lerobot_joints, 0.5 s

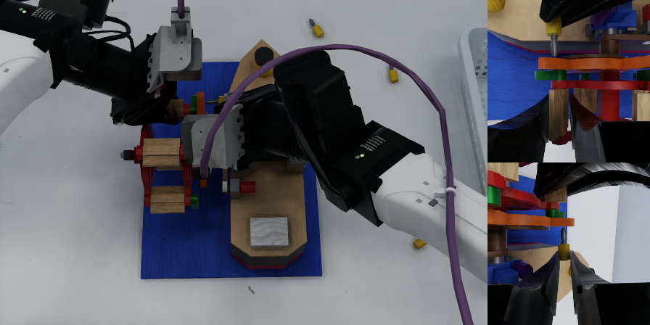R joints 39 96 64 1 -18 -66, 366 21 152, 43 75 -50, 71 7 71, 12. L joints -16 109 88 -49 47 63, 367 94 127, 2 -76 -64, -100 -3 1, 18. Camera 4 4 860, 37 0 -93, 2 -100 1
{"right_j1.pos": 39.2, "right_j2.pos": 96.4, "right_j3.pos": 63.8, "right_j4.pos": 0.7, "right_j5.pos": -17.9, "right_j6.pos": -65.6, "right_grip.pos": 15, "left_j1.pos": -15.9, "left_j2.pos": 108.8, "left_j3.pos": 87.5, "left_j4.pos": -49.2, "left_j5.pos": 46.6, "left_j6.pos": 63.3, "left_grip.pos": 21}

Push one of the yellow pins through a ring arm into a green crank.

{"right_j1.pos": 39.2, "right_j2.pos": 96.4, "right_j3.pos": 63.8, "right_j4.pos": 0.7, "right_j5.pos": -17.9, "right_j6.pos": -65.6, "right_grip.pos": 0, "left_j1.pos": -16.1, "left_j2.pos": 106.4, "left_j3.pos": 91.0, "left_j4.pos": -54.2, "left_j5.pos": 46.2, "left_j6.pos": 63.0, "left_grip.pos": 20}
